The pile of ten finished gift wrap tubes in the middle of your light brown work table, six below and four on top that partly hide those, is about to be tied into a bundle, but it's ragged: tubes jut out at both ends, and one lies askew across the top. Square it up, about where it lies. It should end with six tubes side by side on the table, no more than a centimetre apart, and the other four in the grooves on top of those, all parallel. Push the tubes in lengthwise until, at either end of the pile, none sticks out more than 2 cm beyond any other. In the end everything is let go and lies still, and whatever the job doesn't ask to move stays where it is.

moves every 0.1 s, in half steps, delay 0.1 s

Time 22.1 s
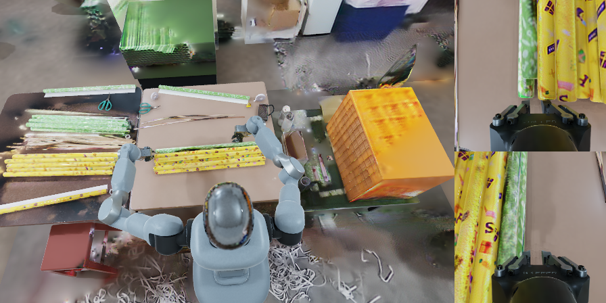C563 R505855455457588519491475597019e575777361 L377855430516589543508542410020e372770309

R572496517503502494500
R573498511503502494500
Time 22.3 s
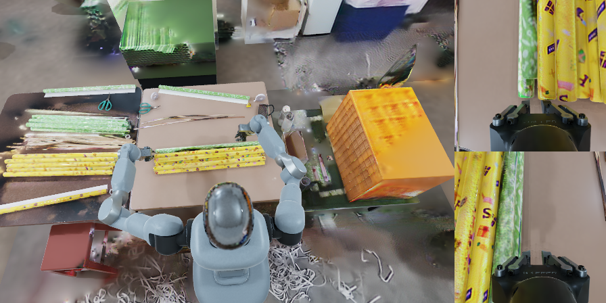C563 R512855457459589520492475596019e578776360 L377855430516589543508542410020e372770309

R570496508505500495500
R572498506505500495500
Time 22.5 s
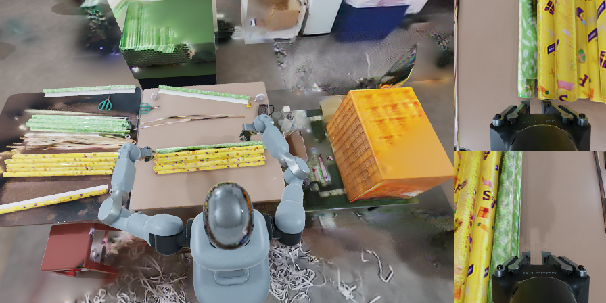C563 R520854458461590521492474596019e581775360 L377855430516589543508542410020e372770309

R570500506505502497500
R570500508505502497500
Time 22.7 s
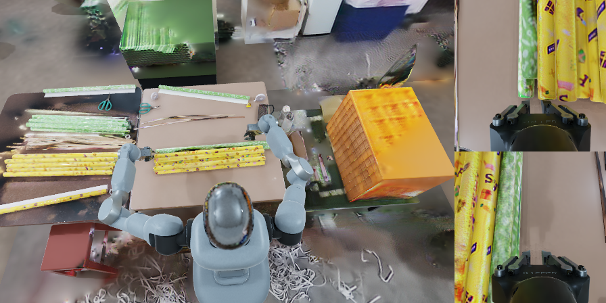C563 R527854459463590523492472596019e585774358 L377855430516589543508542410020e372770309

R570500508503502494500
R570498508505502495500
